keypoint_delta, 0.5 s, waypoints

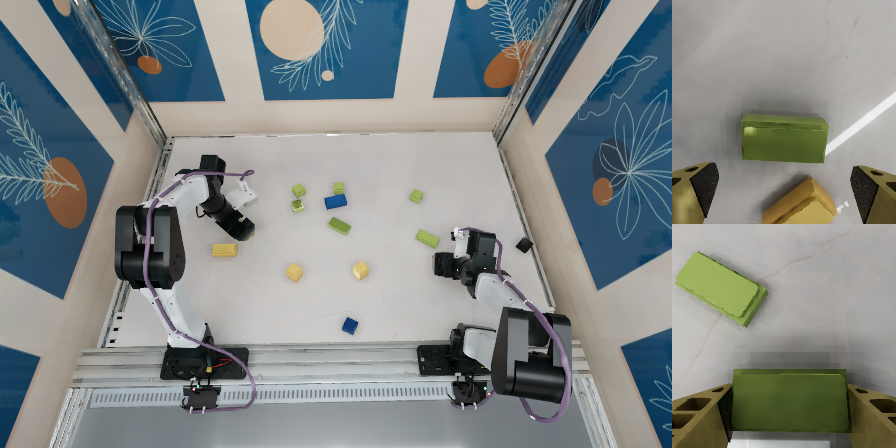R 315 919 435, -3 82 58, 100 4 -1, 63. L -282 888 533, 15 98 13, 75 -3 -66, 85. Camera 939, 0 86 52, 100 0 0

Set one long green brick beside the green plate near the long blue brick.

R502492505511493514501486516 L502500503500503501500497513
